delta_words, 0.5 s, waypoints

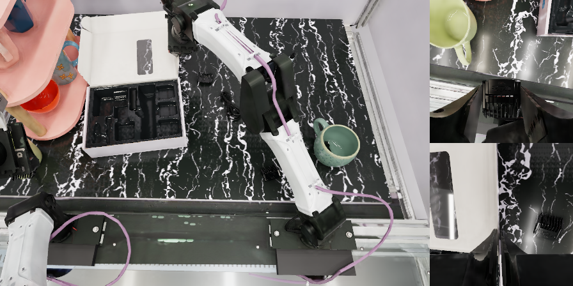R -104 608 606, -24 78 58, 97 20 14, 2. L -414 558 229, -9 82 56, 99 0 16, 45. Camera 724, 1 90 45, 100 -1 0

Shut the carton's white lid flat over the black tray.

R right 26 up 33 near 15 tipaway 16 cw 4 tipleft 2 close 2 L right 0 close 45
